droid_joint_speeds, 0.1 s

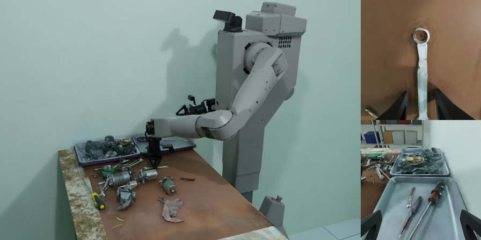R joints 59 13 -8 139 3 -1 16, 280 -242 162, 98 2 -21, 2 -100 0, 89. L joints 59 32 -91 -90 -40 -36 69, 521 27 12, 0 0 -100, 18 98 0, 31. Camera 976 1631 868, -33 -88 -34, -94 35 0

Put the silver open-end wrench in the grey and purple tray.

[0.00, 0.00, 0.00, 0.00, 0.00, 0.00, 0.00, 0.01, 0.00, 0.00, 0.00, 0.00, 0.00, 0.00, 0.02, 0.70]
